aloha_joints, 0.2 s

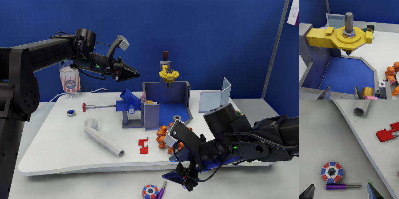R joints 41 65 29 -3 -18 -15, 212 -51 43, 33 72 -61, 90 -44 -2, 57. L joints -11 130 124 -38 60 42, 503 27 174, 13 -93 -34, -99 -14 0, 28. Camera -209 29 465, 88 -6 -48, -7 -100 0
[-0.200, 2.261, 2.160, -0.661, 1.040, 0.728, 0.32, 0.713, 1.130, 0.511, -0.059, -0.315, -0.265, 0.65]

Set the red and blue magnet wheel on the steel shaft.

[-0.200, 2.261, 2.160, -0.661, 1.040, 0.728, 0.33, 0.797, 1.164, 0.495, -0.078, -0.218, -0.216, 0.66]
